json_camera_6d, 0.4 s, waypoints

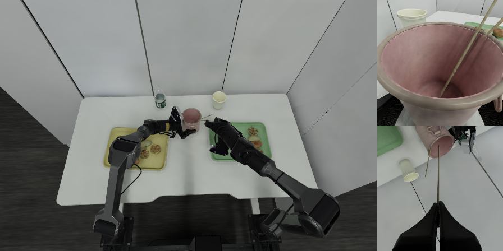R 112 -18 876, -25 -44 86, -88 -27 -39, 1. L 6 -9 1153, 84 -7 53, 37 80 -47, 90. Camera 1034, 2 -50 -86
{"right": {"position": [0.112, -0.018, 0.876], "rotation": [-0.407, 0.855, 0.323, -0.880, -0.272, -0.389], "gripper": 0.001}, "left": {"position": [0.006, -0.009, 1.153], "rotation": [0.392, -0.595, -0.702, 0.367, 0.800, -0.474], "gripper": 0.090}}

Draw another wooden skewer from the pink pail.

{"right": {"position": [0.123, -0.012, 0.862], "rotation": [-0.402, 0.857, 0.322, -0.882, -0.267, -0.389], "gripper": 0.000}, "left": {"position": [0.006, -0.009, 1.153], "rotation": [0.392, -0.595, -0.702, 0.367, 0.801, -0.473], "gripper": 0.049}}
